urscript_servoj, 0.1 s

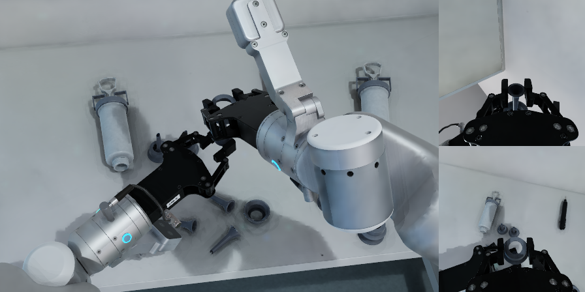R joints 65 22 -59 -99 97 44 -58, 572 21 257, 78 34 -53, 40 -91 0, 31. L joints -87 34 132 -82 87 49 2, 572 29 180, 63 -77 9, 77 63 0, 20. Camera 110 57 802, 59 -4 -81, -6 -100 0
servoj([1.1325, 0.3771, -1.0314, -1.7251, 1.6927, 0.7645, -1.0115]) # right
rq_move(143) # right
servoj([-1.5212, 0.6004, 2.3039, -1.4291, 1.5224, 0.8613, 0.0415]) # left
rq_move(182) # left

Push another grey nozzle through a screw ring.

servoj([1.1109, 0.3843, -1.0469, -1.7289, 1.6674, 0.7481, -0.9898]) # right
rq_move(185) # right
servoj([-1.5141, 0.6494, 2.2264, -1.4655, 1.5721, 0.7980, 0.0326]) # left
rq_move(255) # left
